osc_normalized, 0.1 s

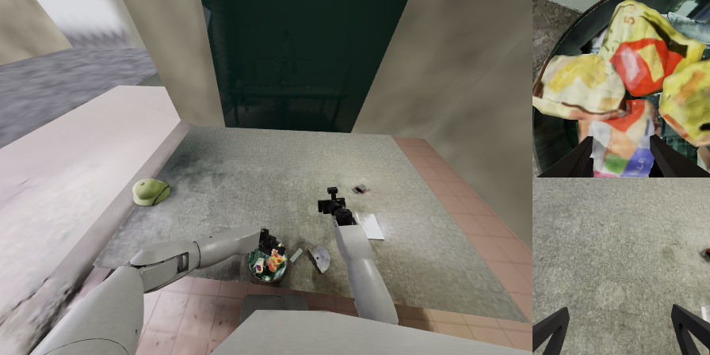R 590 -278 294, 78 -7 -63, 3 -99 15, 89. L 383 38 75, -14 -25 -96, -88 48 0, 39. Base. Camera 158 60 1028, 63 1 -77, 1 -100 0

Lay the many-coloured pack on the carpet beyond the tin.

[0.000, 0.000, 0.000, 0.000, 0.000, 0.000, -0.99, -0.028, -0.005, 0.052, 0.003, 0.007, -0.011, 1.00, 0.000, 0.000, 0.000]
